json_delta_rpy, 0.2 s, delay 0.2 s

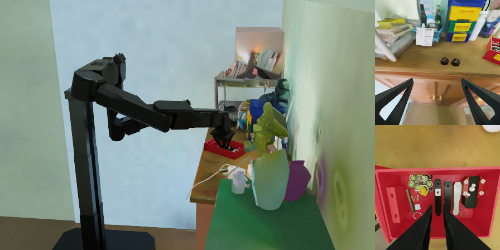R 610 -66 29, 15 22 -97, 81 -59 -1, 21. L 450 235 41, 94 2 -35, 3 -100 2, 99. Camera 605 -1768 761, -10 93 -34, 99 10 0

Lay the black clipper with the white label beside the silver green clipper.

{"right": {"position": {"x": -0.7, "y": 0.7, "z": -3.4}, "grip": 0.22}}
